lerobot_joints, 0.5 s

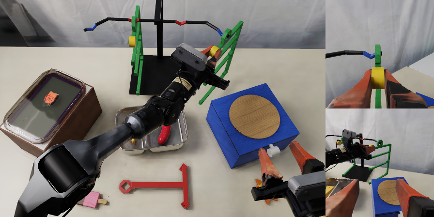R joints 11 18 -28 2 25 -1, 188 -249 328, 97 20 -16, 21 -98 3, 59. L joints -42 125 -100 -22 -23 18, 480 -154 283, 80 -60 1, -60 -80 1, 16. Camera -20 -20 849, 50 0 -86, 1 -100 0
{"right_j1.pos": 11.5, "right_j2.pos": 18.0, "right_j3.pos": -28.0, "right_j4.pos": 1.6, "right_j5.pos": 24.6, "right_j6.pos": -1.2, "right_grip.pos": 56, "left_j1.pos": -42.1, "left_j2.pos": 125.1, "left_j3.pos": -100.0, "left_j4.pos": -21.5, "left_j5.pos": -22.9, "left_j6.pos": 18.0, "left_grip.pos": 15}

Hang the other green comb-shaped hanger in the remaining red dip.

{"right_j1.pos": 11.5, "right_j2.pos": 18.0, "right_j3.pos": -28.0, "right_j4.pos": 1.6, "right_j5.pos": 24.6, "right_j6.pos": -1.2, "right_grip.pos": 57, "left_j1.pos": -42.3, "left_j2.pos": 125.8, "left_j3.pos": -100.8, "left_j4.pos": -31.4, "left_j5.pos": -24.5, "left_j6.pos": 26.9, "left_grip.pos": 1}
